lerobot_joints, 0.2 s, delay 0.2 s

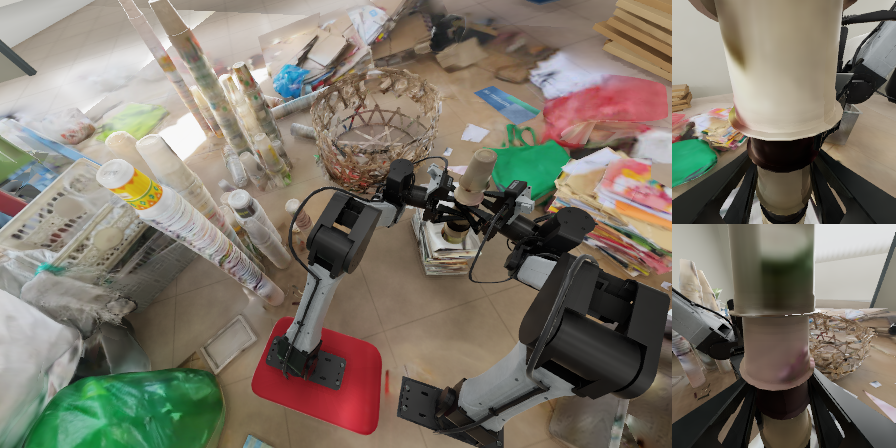R joints -18 116 55 60 -78 0, 447 -141 416, 50 87 0, 87 -50 -1, 52. L joints -17 138 85 51 79 0, 449 -137 380, -10 -99 0, -99 10 1, 52. Camera 42 0 948, 44 26 -86, 29 -95 -14
{"right_j1.pos": -17.9, "right_j2.pos": 116.2, "right_j3.pos": 55.0, "right_j4.pos": 60.1, "right_j5.pos": -78.0, "right_j6.pos": -0.4, "right_grip.pos": 53, "left_j1.pos": -16.7, "left_j2.pos": 137.6, "left_j3.pos": 85.2, "left_j4.pos": 51.4, "left_j5.pos": 79.1, "left_j6.pos": 0.1, "left_grip.pos": 53}

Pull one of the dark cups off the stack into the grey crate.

{"right_j1.pos": -18.4, "right_j2.pos": 114.2, "right_j3.pos": 55.1, "right_j4.pos": 58.3, "right_j5.pos": -78.5, "right_j6.pos": -0.3, "right_grip.pos": 49, "left_j1.pos": -16.7, "left_j2.pos": 137.6, "left_j3.pos": 85.2, "left_j4.pos": 51.3, "left_j5.pos": 79.1, "left_j6.pos": 0.0, "left_grip.pos": 50}
